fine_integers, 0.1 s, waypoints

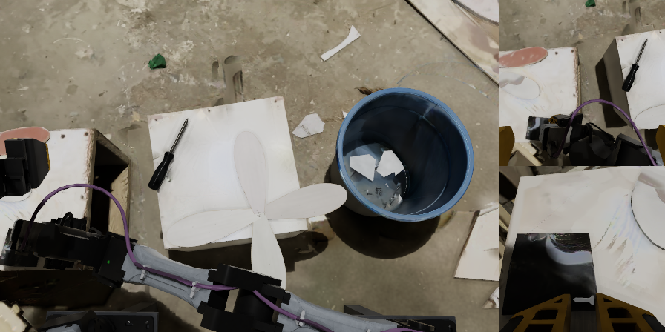R 179 435 331, 14 87 -48, 99 -16 0, 13. L 271 330 671, 46 1 -89, 1 -100 0, 93. Camera 143 1 1174, 22 1 -97, 1 -100 0
17901,43496,33074,-17106,-14602,-10179,1308,27071,33028,67133,-30469,-184,-7358,9300

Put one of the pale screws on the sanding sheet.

17691,44294,33274,-16782,-14086,-10705,780,27059,33019,67137,-30472,-178,-7359,9300
